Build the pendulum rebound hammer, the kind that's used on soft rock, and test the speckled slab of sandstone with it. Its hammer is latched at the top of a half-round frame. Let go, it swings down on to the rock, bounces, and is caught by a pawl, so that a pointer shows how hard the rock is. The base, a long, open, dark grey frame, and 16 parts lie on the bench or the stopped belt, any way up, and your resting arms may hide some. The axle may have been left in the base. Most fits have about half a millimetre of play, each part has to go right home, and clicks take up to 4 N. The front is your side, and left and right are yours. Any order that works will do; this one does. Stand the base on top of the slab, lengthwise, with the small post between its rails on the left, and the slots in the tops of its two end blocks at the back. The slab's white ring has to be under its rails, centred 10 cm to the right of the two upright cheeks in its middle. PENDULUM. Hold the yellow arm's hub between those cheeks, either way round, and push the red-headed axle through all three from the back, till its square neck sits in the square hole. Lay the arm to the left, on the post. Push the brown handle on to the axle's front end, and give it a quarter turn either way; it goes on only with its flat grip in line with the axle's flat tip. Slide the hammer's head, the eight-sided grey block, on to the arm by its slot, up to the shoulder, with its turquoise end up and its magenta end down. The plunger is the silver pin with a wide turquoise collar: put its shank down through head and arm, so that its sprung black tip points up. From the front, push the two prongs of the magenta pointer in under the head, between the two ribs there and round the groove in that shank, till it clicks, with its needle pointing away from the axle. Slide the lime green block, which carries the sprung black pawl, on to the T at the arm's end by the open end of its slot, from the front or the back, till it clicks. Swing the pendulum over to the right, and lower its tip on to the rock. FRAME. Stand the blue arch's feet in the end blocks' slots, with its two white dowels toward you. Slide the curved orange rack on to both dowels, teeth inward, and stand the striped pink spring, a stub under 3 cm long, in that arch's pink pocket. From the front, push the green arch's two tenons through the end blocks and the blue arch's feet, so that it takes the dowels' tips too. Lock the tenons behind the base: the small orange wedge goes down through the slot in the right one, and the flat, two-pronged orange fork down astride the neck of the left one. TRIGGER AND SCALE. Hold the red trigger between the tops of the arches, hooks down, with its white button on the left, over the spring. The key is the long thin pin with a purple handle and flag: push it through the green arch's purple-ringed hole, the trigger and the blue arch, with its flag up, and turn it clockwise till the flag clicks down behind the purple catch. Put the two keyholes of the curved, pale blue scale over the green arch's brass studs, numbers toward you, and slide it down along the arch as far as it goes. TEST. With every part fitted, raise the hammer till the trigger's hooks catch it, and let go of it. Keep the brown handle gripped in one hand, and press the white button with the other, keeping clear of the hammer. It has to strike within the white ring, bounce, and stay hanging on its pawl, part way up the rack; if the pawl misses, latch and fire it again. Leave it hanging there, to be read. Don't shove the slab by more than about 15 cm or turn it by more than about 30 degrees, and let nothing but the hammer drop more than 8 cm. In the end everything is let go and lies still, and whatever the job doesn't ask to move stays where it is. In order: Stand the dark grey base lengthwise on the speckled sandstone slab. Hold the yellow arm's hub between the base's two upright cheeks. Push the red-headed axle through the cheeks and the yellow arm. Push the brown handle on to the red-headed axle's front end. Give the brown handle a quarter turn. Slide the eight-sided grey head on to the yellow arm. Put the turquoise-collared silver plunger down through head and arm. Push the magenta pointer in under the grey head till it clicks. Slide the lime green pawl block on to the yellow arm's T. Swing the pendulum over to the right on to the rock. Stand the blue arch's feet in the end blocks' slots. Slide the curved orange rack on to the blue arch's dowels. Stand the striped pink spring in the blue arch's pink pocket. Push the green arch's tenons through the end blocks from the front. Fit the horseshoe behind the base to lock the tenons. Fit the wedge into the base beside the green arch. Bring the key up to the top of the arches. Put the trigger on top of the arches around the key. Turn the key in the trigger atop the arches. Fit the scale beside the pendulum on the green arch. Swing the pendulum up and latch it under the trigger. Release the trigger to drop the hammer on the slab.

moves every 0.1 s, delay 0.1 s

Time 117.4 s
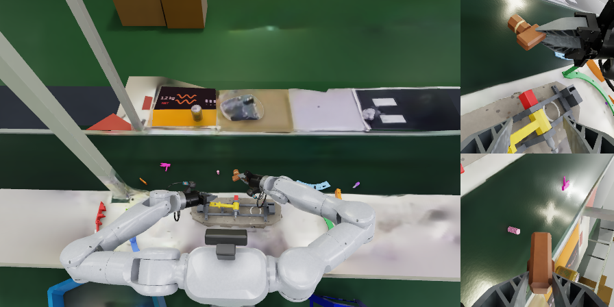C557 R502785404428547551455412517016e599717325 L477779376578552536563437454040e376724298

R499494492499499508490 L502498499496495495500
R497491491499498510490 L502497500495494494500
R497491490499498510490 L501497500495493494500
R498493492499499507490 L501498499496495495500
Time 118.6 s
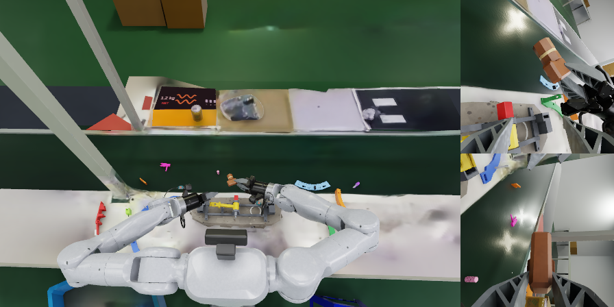C557 R497775392411519541488403519016e602720320 L479775377580538545551416481040e375723296

R499495495500498505490 L501499499497497496500
R499496495499498505490 L502499498496497494500
R499496496499499505490 L502498499495496493500
R499496496499499504490 L501500499495496494500
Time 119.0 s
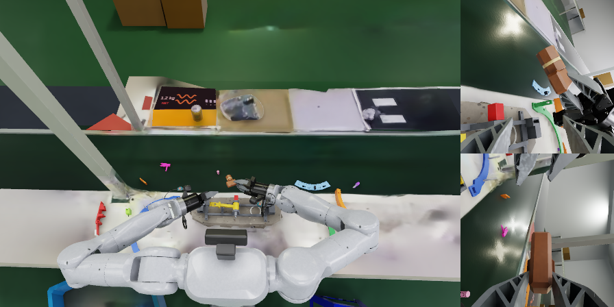C557 R497772390409512539495402520016e602721319 L479774377581534548545411488040e375723295

R498496495499498504490 L502499499496496495500
R499496497500499503490 L502499499497497496500
L503498498495496493500
L503497499494495490500
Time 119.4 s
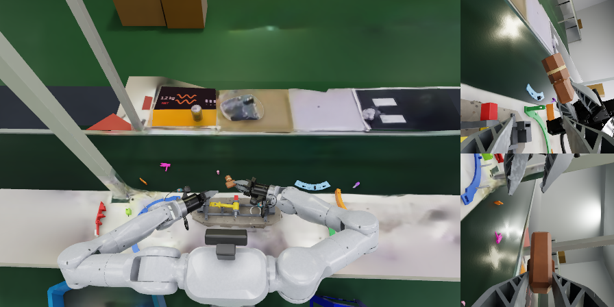C557 R496771388408509537499402520016e602721319 L479773377581530551538407496040e375723295

L503498498494495491500
L502498499494495491500
L503497498493495490500
L503497498493495490500
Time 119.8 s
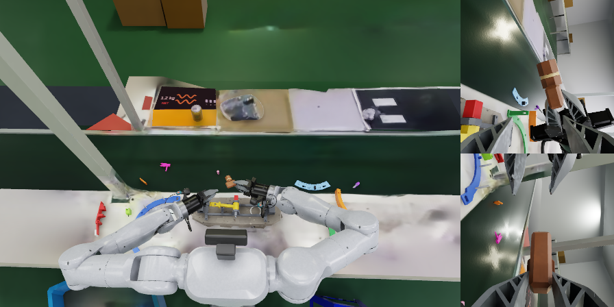C557 R496771389408509537499402520016e602721319 L480771378580523555524403506040e375725294

L504497498494496490500
L504497499494496489500
L503498499494496490500
L502499499494496491500
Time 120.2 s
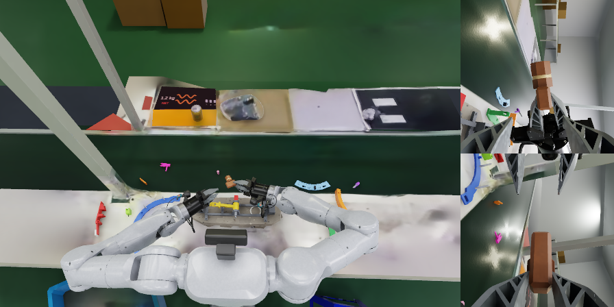C557 R496771389408509537499402520016e602721319 L481769377580516558509402515040e376727293

L502498499494496490500
L501500499496498494500
L501502499
hold
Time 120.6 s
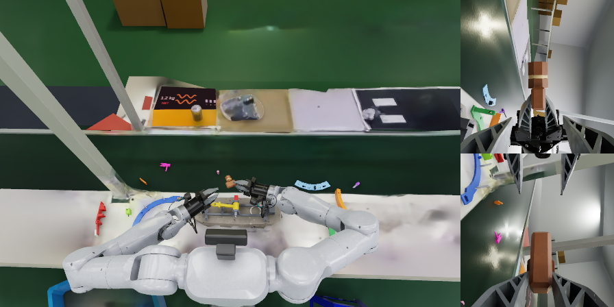C557 R496771389408509537499402520016e602721319 L482769377579512560500402520040e377729293

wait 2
L505501504500500500492
L510501510500500500492
L514500513501500499495
L514500511
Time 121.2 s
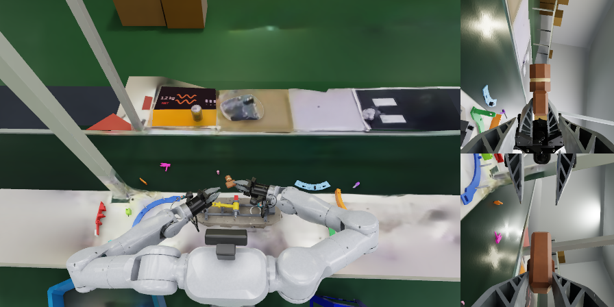C557 R496771389408509537499402520016e602721319 L485769381579512560500402520032e378733294

L513501509
L510500508
L506500506
L505500504
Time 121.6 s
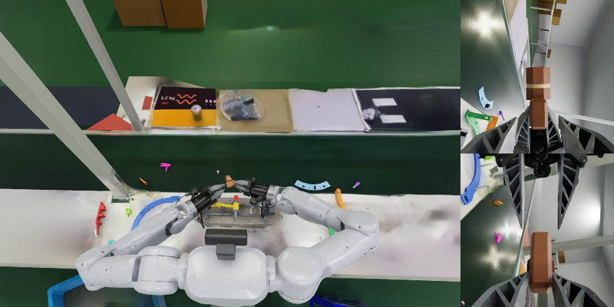C557 R496771389408509537499402520016e602721319 L489770383580511559499402520032e381739296

L505501504
L506501505
L506501505
L506500504
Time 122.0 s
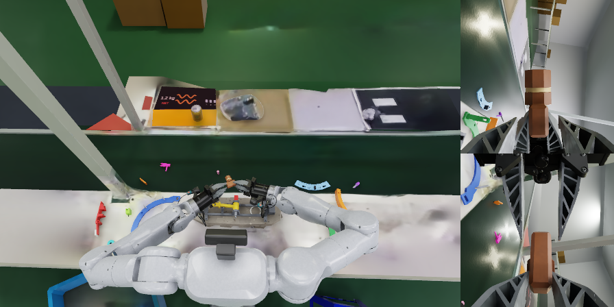C557 R496771389408509537499402520016e602721319 L491770385580511559499402520032e383742297

L503500502500500499468
L501500501500500499468
L500501500500500500482
L500500500500500500485
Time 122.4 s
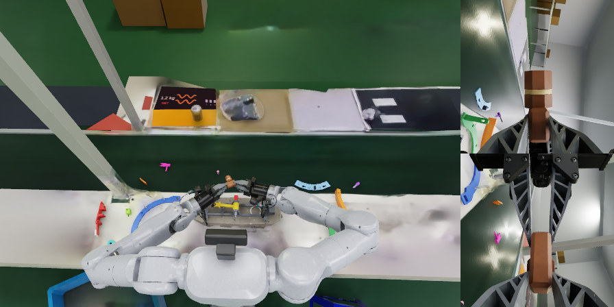C557 R496771389408509537499402520016e602721319 L492770386580511559498402520016e384743297

L500500500500500500485
L500500500500500500485
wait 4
R500500500500500500514
R500500500500500500513
R500500500500500500511
hold
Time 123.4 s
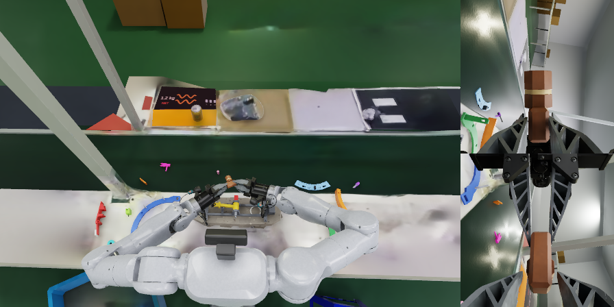C557 R496771389408509537499402520027e602721319 L492770386580511559498402520016e384743297

hold
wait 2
R504500498
R507500497
R510500497
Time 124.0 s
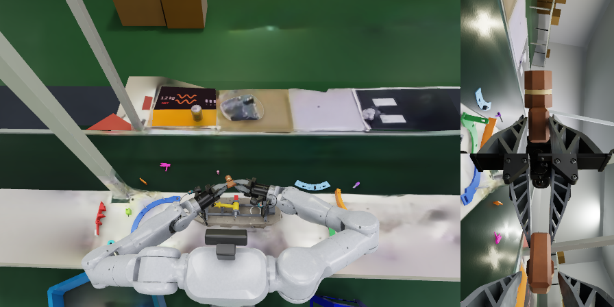C557 R497771388408508537499402520027e602721318 L492770386580511559498402520016e384743297

R510500497
R509500497
R508500497
R506500498
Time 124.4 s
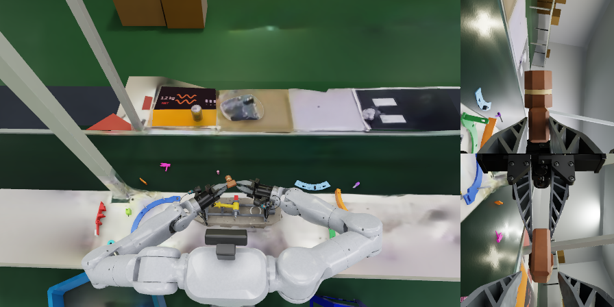C557 R500771387408509537499402520027e604720316 L492770386580511559498402520016e384743297

R505499498
R505499498
R506500498
R506500498
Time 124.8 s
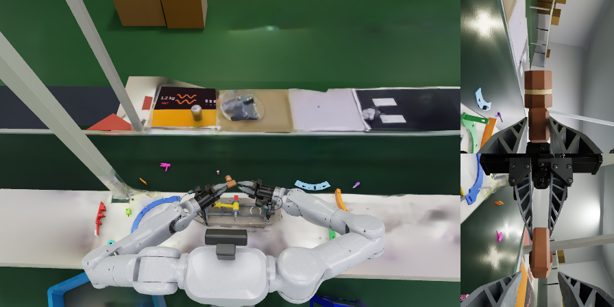C557 R502770386408509537499402520027e605720315 L492770386580511559498402520016e384743297

R506500498
R505499498
R505499499
R505500499
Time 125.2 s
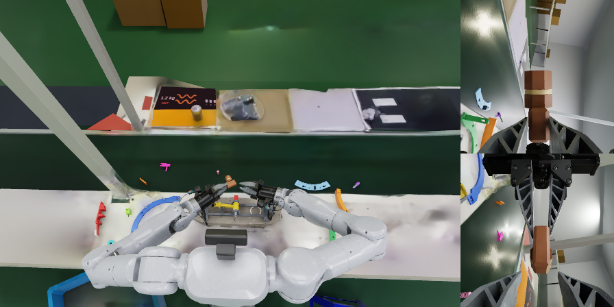C557 R504770385408509537499402520027e605719313 L492770386580511559498402520016e384743297

R506500498
R506500498
R506500498
R504500499
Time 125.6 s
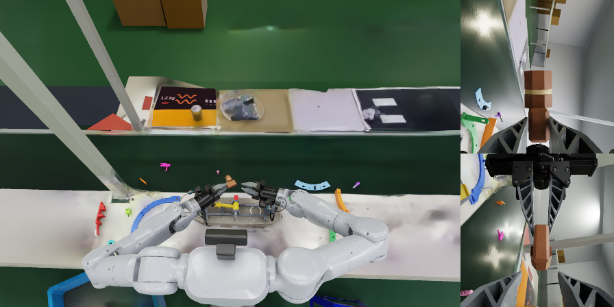C557 R506770384408509537499402520027e606718312 L492770386580511559498402520016e384743297

R502500500
hold
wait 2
R503502500500499499500 L496498497499501501490
R504504500501498497500 L492495493498502501490
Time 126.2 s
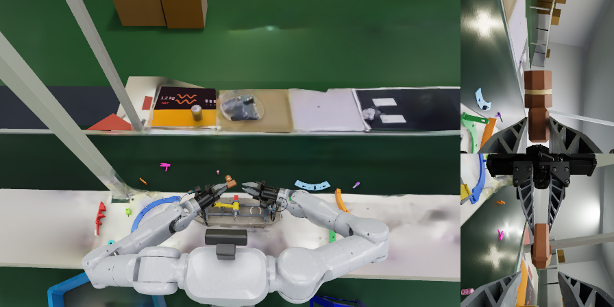C557 R506770384407509536499402520027e606718312 L491770385580511559499402521016e383741297

R506505501502498496500 L489494491497502502490
R505505501501497496500 L489495491497502502490
R504504501501498497500 L493497493
R502504502502498496473 L495501491498503502490
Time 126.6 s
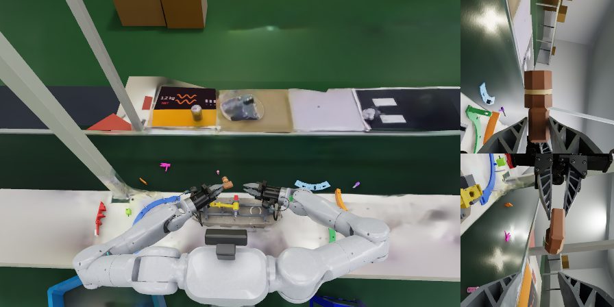C557 R508772384407513533493402518027e606718312 L487767383581515557501403524016e379735296

R501506502502497495473 L495503487497504502490
R501507503502497495485 L494504486497504503490
R501507503502497495500 L494504485497504503490
R500507503501496495500 L494503485496504503490
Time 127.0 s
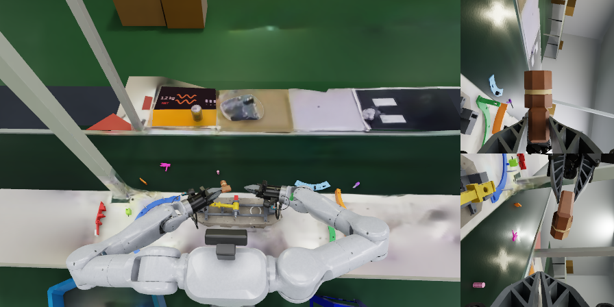C557 R509775385406519530485402515000e606717313 L486768378583519552505404527016e377729295

R500507503502496495500 L494504486496504504490
R500504503502498497500 L496503491498503503490
R499504502501498497500 L503502493499503502490
R499506502501497497500 L510503491498503502490
